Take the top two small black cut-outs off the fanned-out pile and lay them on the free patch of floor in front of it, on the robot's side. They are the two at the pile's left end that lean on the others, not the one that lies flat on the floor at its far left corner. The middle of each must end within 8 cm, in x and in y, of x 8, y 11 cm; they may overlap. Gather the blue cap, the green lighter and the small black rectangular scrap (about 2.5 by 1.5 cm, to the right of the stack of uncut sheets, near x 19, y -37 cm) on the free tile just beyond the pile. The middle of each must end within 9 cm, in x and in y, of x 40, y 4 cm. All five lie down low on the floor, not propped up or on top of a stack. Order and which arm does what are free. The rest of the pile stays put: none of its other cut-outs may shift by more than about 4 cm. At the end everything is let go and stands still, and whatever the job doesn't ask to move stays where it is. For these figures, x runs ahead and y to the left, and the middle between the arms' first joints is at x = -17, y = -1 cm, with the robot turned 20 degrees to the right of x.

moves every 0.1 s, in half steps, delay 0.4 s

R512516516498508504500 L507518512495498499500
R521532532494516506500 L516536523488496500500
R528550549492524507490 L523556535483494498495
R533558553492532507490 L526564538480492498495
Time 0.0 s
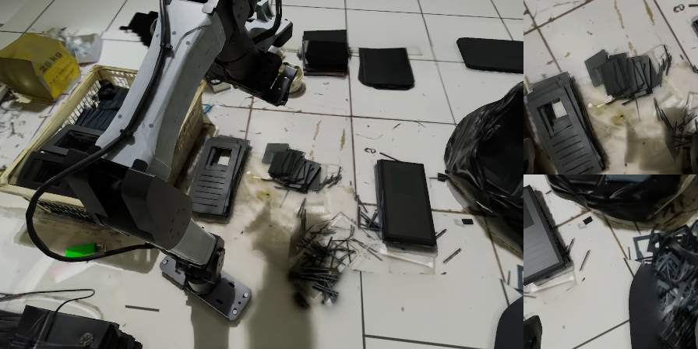C555 R615601295527588539584499445098 L503602369528588538582498443098

R529558550493536504489 L528566532480490498495
R528558549493538504494 L530564529480490498500
R523558549494540501492 L529566527479490496500
R522560550493540500494 L528568525479488496500
R516562548494540497491 L528570521479488496494
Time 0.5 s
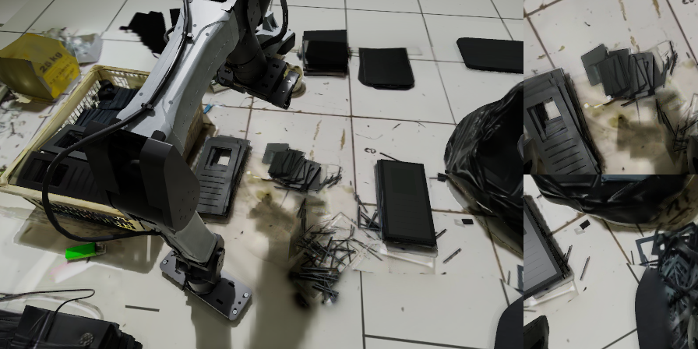C555 R619609303526591533579500438087 L506612374526592530584494446094

R514564549495540496494 L526572517480488498494
R511564547496540493492 L524574514480488498494
R508566546498540492494 L523574512480488498500
R504566544498540489492 L523576508478488499500
R503566542498540489494 L524576505478488499500
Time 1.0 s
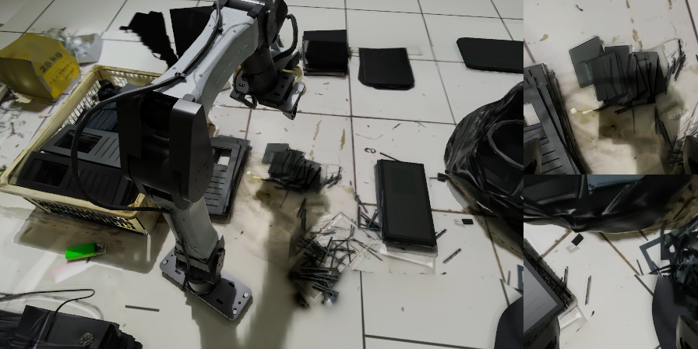C555 R622622315530593523565498424074 L510627380523596518587487453088

R500566539499538487491 L522578501479488500494
R497568539501538486494 L521578500479488500494
R491568537502536483491 L518578499479488500495
R489568536503536482493 L516578500479486500500
R487568533507536480491 L514574501480486502500
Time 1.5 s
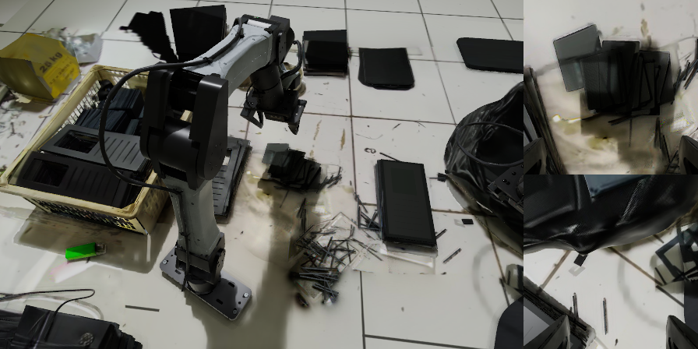C555 R622637326537592514549494413060 L513644382521598506591483461082

R486566531509536479494 L515570503482486501500
R494542517506528483500 L513546502488490500500
R498538513506524483494 L511524498493494500500
R505534513509522483494 L509506499
R501540513507520484500 L510502501
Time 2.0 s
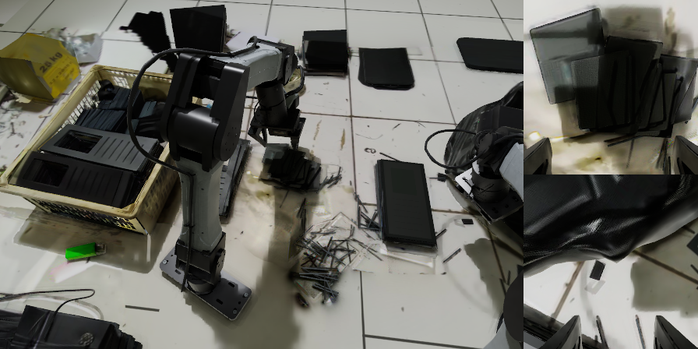C555 R618652335546588508532492406046 L515660382518598494594481471077

R500534507504514486500 L508502502
R506528503505510488500 L508502502
R514520504505508488500 L508502502
R516520500503506489500 L508502502
R515520498502506492500 L508502502
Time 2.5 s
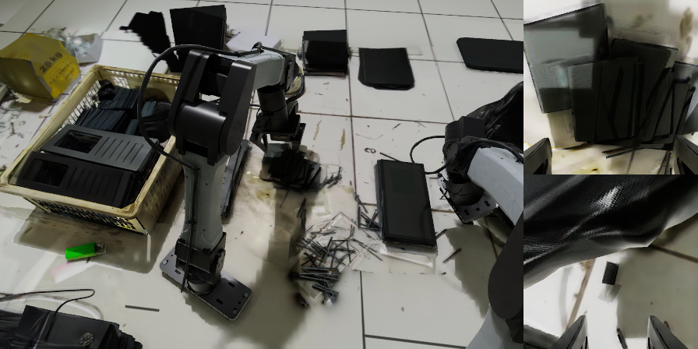C555 R616661338553585506520494402039 L516664382517598491595481474077

R514520497502506492500 L508502502
R515520498502506492500 L506500503
R517520497500504493500 L504498502
R514516497499504494500 L502498503
R513510495499504494500 L502498503
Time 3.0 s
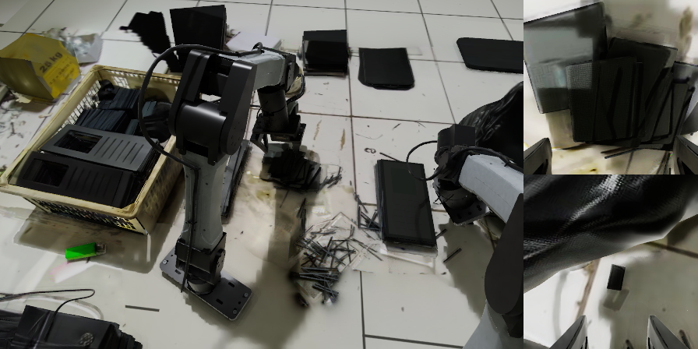C555 R617665340556583508518498402039 L516664382517598490595481475077

R513506495499504494500 L502498503
R513504495499504494500 L502498503
R513504495499504494500 L502498503
R514502497499504494500
R511502496497504495500
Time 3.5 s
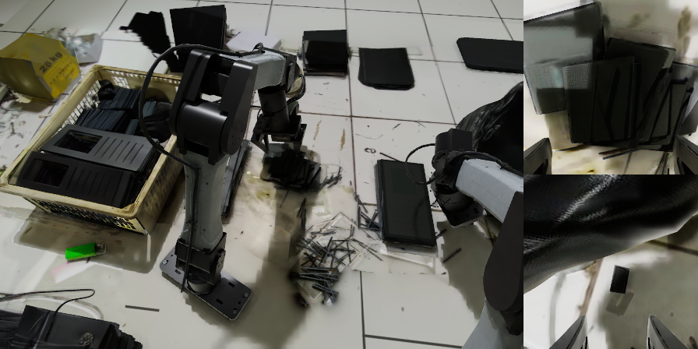C555 R617667340557582509517499402039 L516664382518598490595480475077

R510502497
R508502498
R508500498
R508500498
R508500498
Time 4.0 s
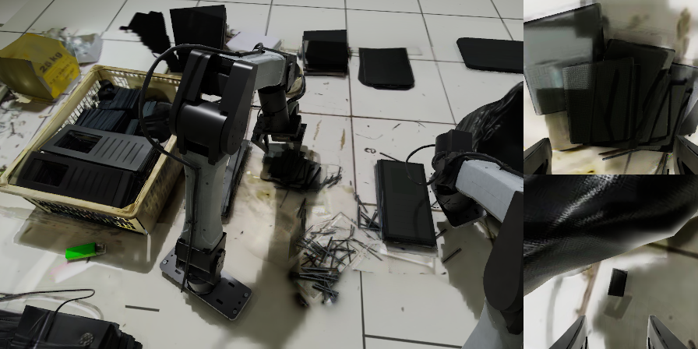C555 R618668340558581509517498401039 L516664382518598490595480475077

R508500498
R508500498
R506500499
R504498500
R503498501
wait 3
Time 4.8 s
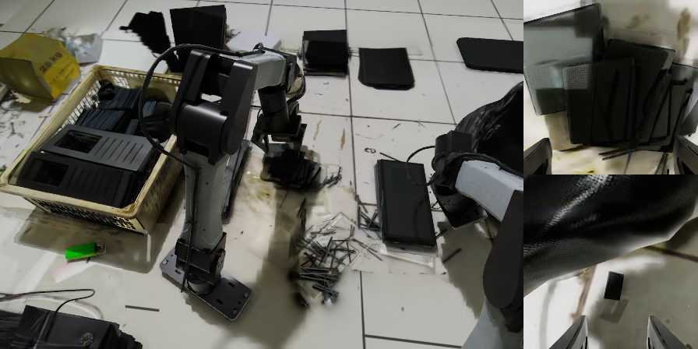C555 R618668339559581507516497401039 L516664382518598490595480475077

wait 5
R513512506504496491500 L500518500
R522524510505494481500 L503534501
R525534499499492478500 L499544494
R521540484490492478500 L493548479492498502500
R518530483489492481500 L490546474490498503500
R515522482490492483500 L490540474491498505500
R514518485490494483500 L490538474491498505500
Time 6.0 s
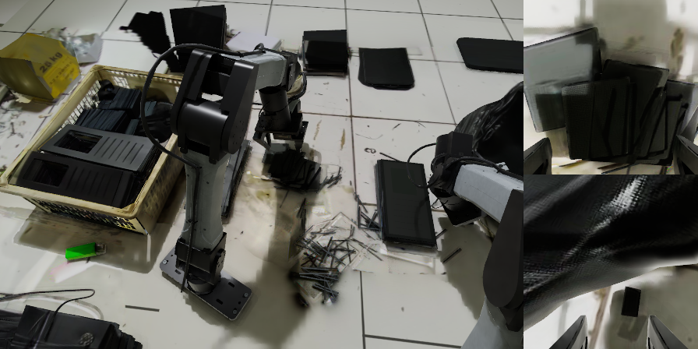C555 R621669343564576513516504401039 L518666385520598495594480474076

R510516485490494487500 L490532474491500505500
R508518486489496493500 L488532475491500505500
R506520487491496496500 L488532479493500504500
R508520491492496498500 L488534479491500505500
R504516491493496500500 L487530477491500505500
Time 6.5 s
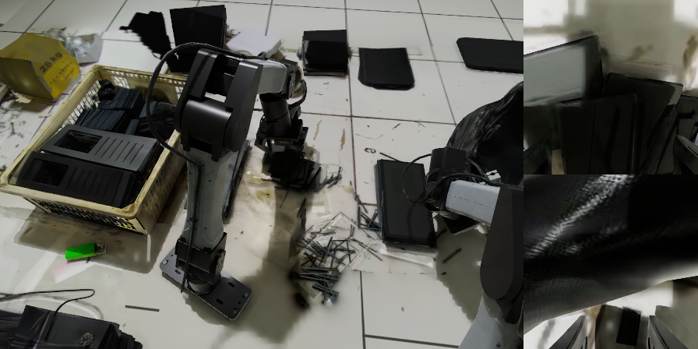C555 R625674343572568516519503402039 L519671385520598495594479475076

R501512490493496500500 L488524475491500505500
R498508492495496499500 L489518476493500504500
R497510490493496500500 L487518477493500504500
R497508490493498500500 L487518477493500504500
R498508492493498500500 L486518476493500504500
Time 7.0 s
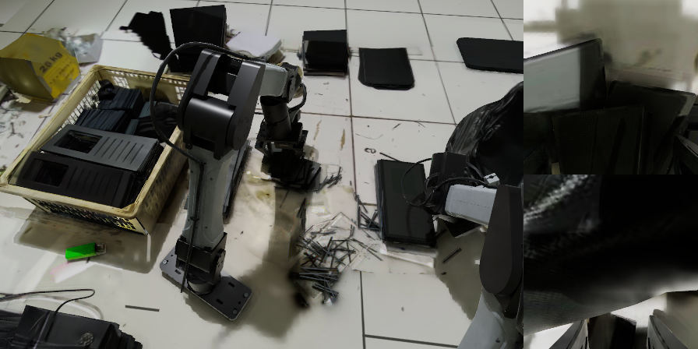C555 R627676342574566515519501402039 L519674386520598494595479475076

R496508493496498500500 L486518476493500504500
R496508493 L486516476493500504500
R496506493 L487516477493500504500
R496506493 L487514477493500504500
R496506493 L487514477493500504500
R496506493 L488516479493500504500
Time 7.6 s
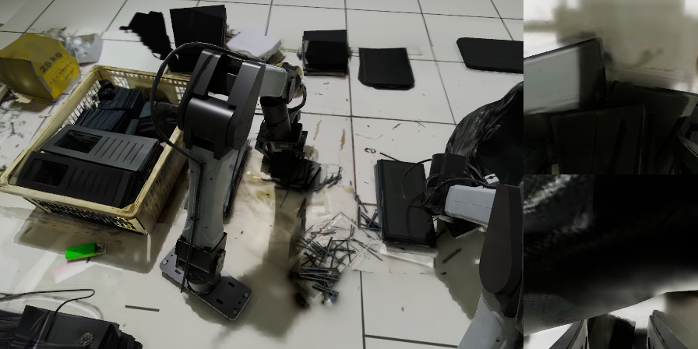C555 R627676342574566514519500402039 L519674385520598494595479475076

R496506493 L488514479493500504500
R497504495 L488514479493500504500
L488514479493500504500
L488514479493500504500
L488514479493500504500
L489514481493500504500
L492510486
L492508486
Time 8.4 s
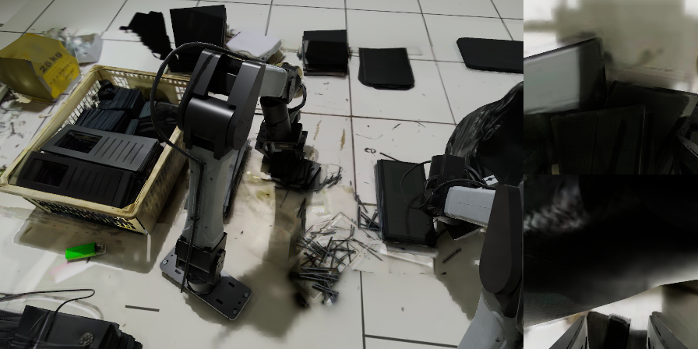C555 R627677341574566514519499402039 L519674385520598494595479475076

L493508488
L493508488
L493508488
L493508488
L493508488
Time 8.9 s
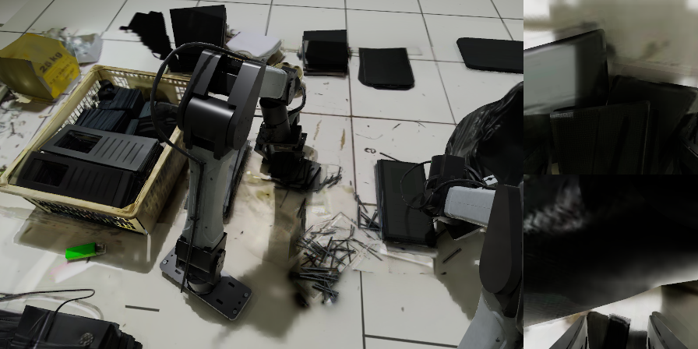C555 R627677341574566514520498402039 L518675384519598493595480475076

L493508488
L494508490
L492508491
L492508491
L494508490
L494508490
L494508490
L494508490
L494508490
L494508490
R500504500500498500495 L494510490497500502495
R499510498500498500495 L494514490497500502495
R499508498498500501492 L494512490497500502492
R498508497497500502492 L496512489496500500492
R499508498497500502492 L498512489496500500492
R499510498497500502492 L498512489495500499492
R499510498497500502492 L498512489496500500492
R499510498497500502492 L497512490496500500492
R499508498497500502492 L496512493498500501492
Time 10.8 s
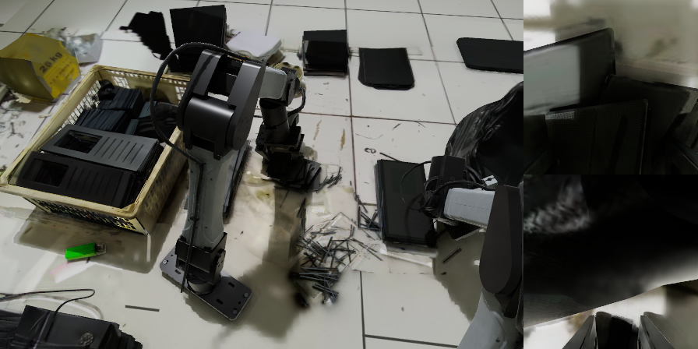C555 R627677341574566515520500402027 L518675384518598493595481475065

R499510498497500502493 L494512494498500501492
R500508500498500501494 L493512492498500504492
R500508500498500501495 L492512493498500504495
R499508498497500502495 L493512495498500504506
R499508498497500502506 L493512495
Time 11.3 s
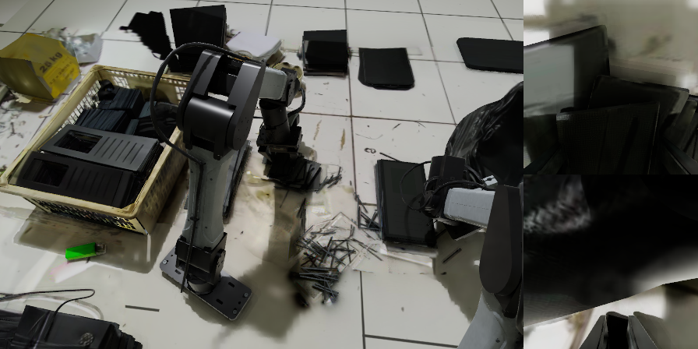C555 R627677341574566515520499402014 L518675383520598492595479475055

R499508498 L493512495
R500508500 L493512495
R500508500 L494512494
R500508500 L494512494
R500508500 L494510494
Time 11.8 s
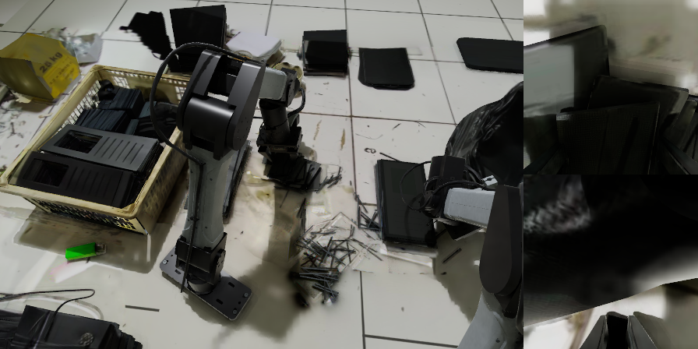C555 R627677341574566515520499402014 L518675383520598492595479475054

R500508500 L494510494
R500508500 L494510494
R486468508501490502500 L499468503503500501500
R471428514504480502500 L503426514510500497500
R457406513505470504500 L500414500511500498500
R448388518509466504500 L504406500517500497500
R445396517506464503500 L508404498521500497500
R441410518503462505500 L504424479519500501500
R437418515500458504500 L496444461516498504500
R453436515504468502500 L494460469514498504500
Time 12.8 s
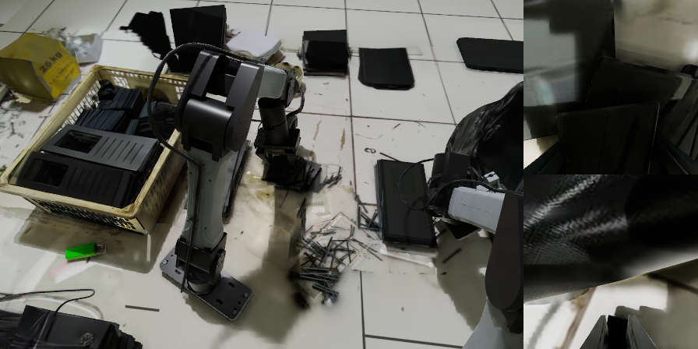C555 R623671340570569519529497404014 L516672379517598487595480476054

R455432530507468500500 L491464473514496504500
R454432540507466500500 L489468472514496504500
R453426547510466501500 L490468471515498503500
R451436567511462503500 L487468466515498503500
R446452579506458503500 L483472459516498504500
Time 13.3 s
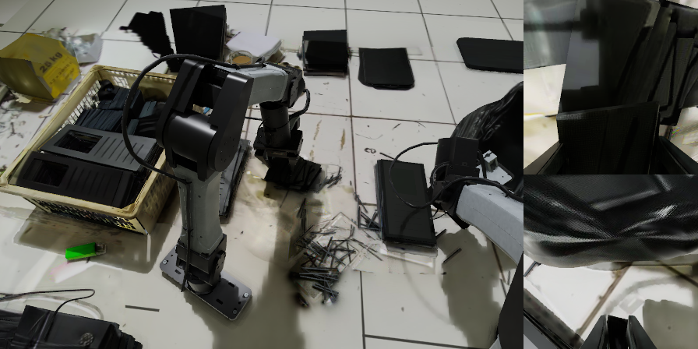C555 R613657342561572533550498413014 L515665370513599490595485474054

R455466563505466501500 L491472475517498502500
R454480568503466501500 L488476475517496502500
R453484575504466502500 L482482469518496503500
R446480591505462501500 L477496460516496504500
R442480596506460503500 L478506466518496503500
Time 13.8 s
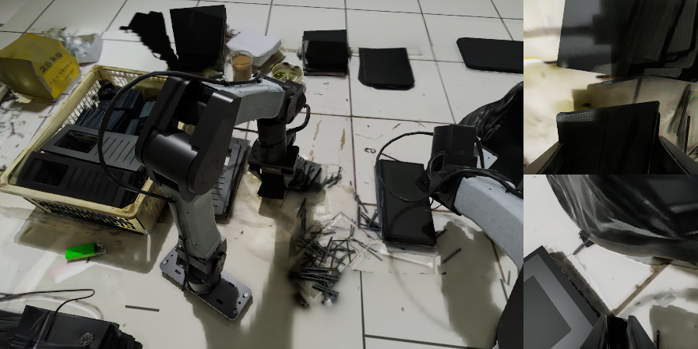C555 R604653349550575543568498426014 L511664359507599491596491474054

R440480592508458502500 L483530482514496504500
R439482590508458502500 L489548493508498507500
R454480568509470499500 L498532504506498503500
R450478570510468501500 L501520509505498501500
R445478577512466500500 L507512517508498498500
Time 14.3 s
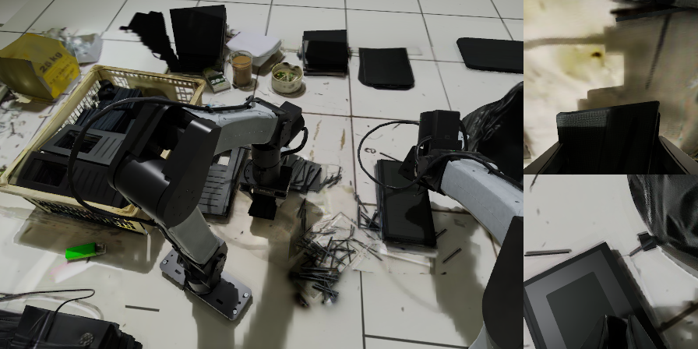C555 R595655361537578551582498443014 L505668348502600495596497474054

R435478588513460502500 L508504518510498497500
R425482587512458500500 L507496517508498498500
R421484584513456499500 L509488520510500497500
R420482582514456501500 L509488520510500497500
R421484580514454501500 L509488520510500497500
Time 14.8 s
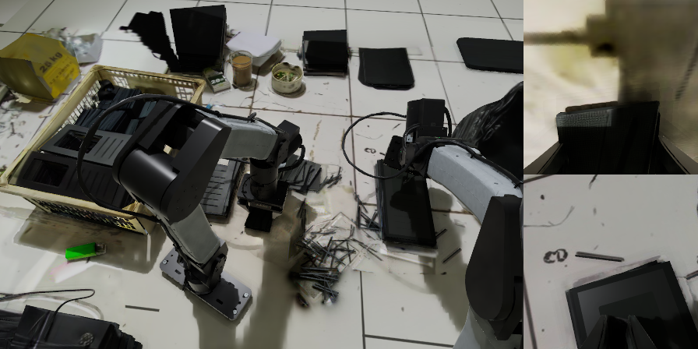C555 R586656373524579557592500461014 L503677345499600494597500474054

R420484578514454501500 L511488519510500497500
R414484575516454500500 L510488517510500497518
R410486572518452499500 L508488518508500498518
R407486567519452501500 L509488516508498498510
R408488564519452501500 L509488516507498496500
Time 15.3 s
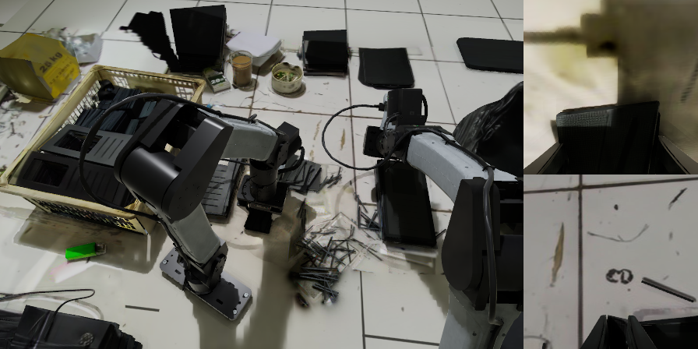C555 R573659386508578563599501486014 L503677345499600494597500474054

R409496559521454500500 L509488516507498496500
R414502554523458500500 L509488516507500496500
R434500538517470502500 L509488516507500496500
R452508525513478502500 L509488516507500496500
R465508520513486502500 L509488516507500496500
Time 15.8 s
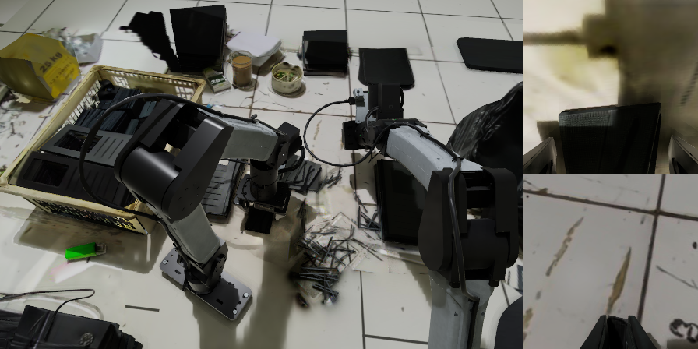C555 R559662396489574566599501514014 L503677345498600495597500474071

R471510517513490502500 L509488516507500496500
R472520507507492500500 L508488514507500496500
R472530500503492501500 L508488514505500497500
R476534498501494502500 L509488511505500497500
R478524499501494502500 L509488511
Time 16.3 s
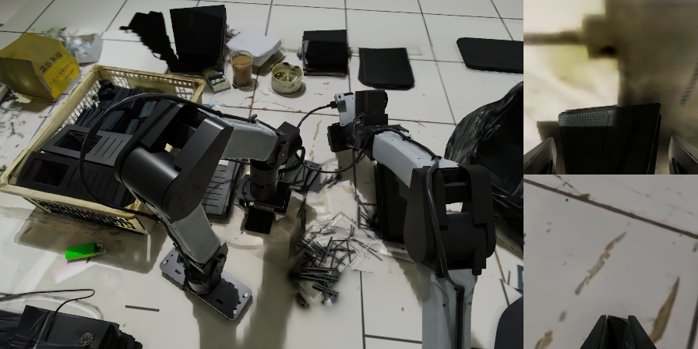C555 R550667401479569569596500529014 L503677346498600495597500474071

R481520499 L507488512
R480516502504496502500 L509488511505500497500
R479520503504496502500 L509488511
R478524501 L509488511505500497500
R479520500 L509488511
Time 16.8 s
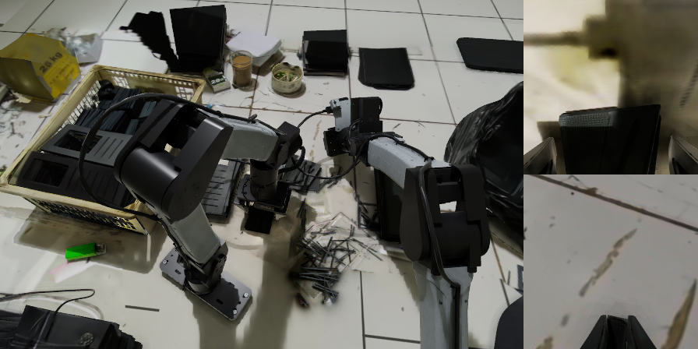C555 R548671401478569569595500531014 L503677346498600496597500474071

R482512501 L509488511505500497500
R485504502 L509490511
R485502502 L508492509
R485502502 L506494506
R485502502503498501533 L503496505
